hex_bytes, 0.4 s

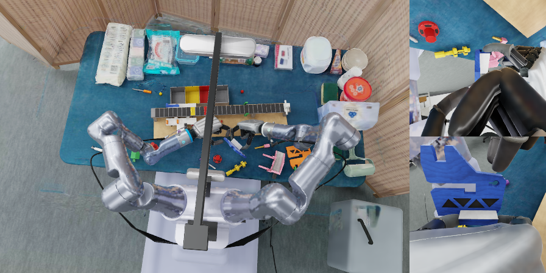R 144 1203 332, -51 55 -66, -58 34 74, 58, tips -15 90 130, -23 141 135, -28 81 85, -45 82 78, -63 85 73. L 81 1149 337, 70 59 -40, 66 -33 68, 21, tips -5 93 117, 14 117 145, 16 84 79, 34 89 74, 51 87 66. Camera 1304, 0 96 29, 100 0 0

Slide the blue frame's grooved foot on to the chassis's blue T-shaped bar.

7FE7FB803800800800DE38008008008008008008008008008008008008008008008097FE8B98177E67F8C238037FB80C800800800800800800800800800800800800
